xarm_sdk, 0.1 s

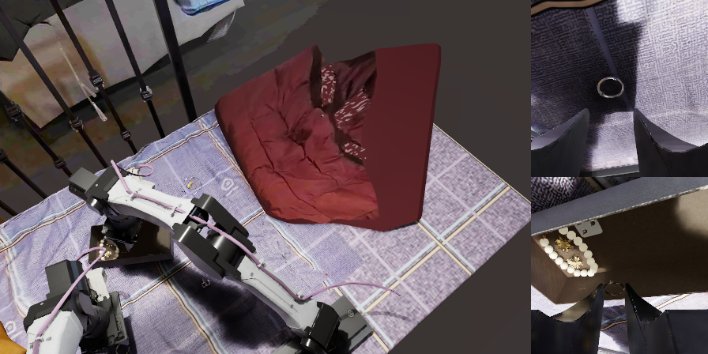R 446 30 61, 13 6 -99, -75 -65 -14, 19. L 257 148 67, 9 -6 -99, -26 -96 3, 41. Camera -37 -30 958, 41 -31 -86, -60 -80 0
right.set_servo_cartesian([446.1, 30.3, 60.7, -171.8, -2.4, -49.6])
right.set_gripper_position(189)
left.set_servo_cartesian([256.8, 148.4, 66.9, 178.0, -6.0, -15.0])
left.set_gripper_position(401)

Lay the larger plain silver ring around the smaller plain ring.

right.set_servo_cartesian([454.2, 18.7, 50.1, -173.2, -6.5, -50.9])
right.set_gripper_position(68)
left.set_servo_cartesian([257.8, 149.8, 55.7, 178.5, -4.5, -15.0])
left.set_gripper_position(407)
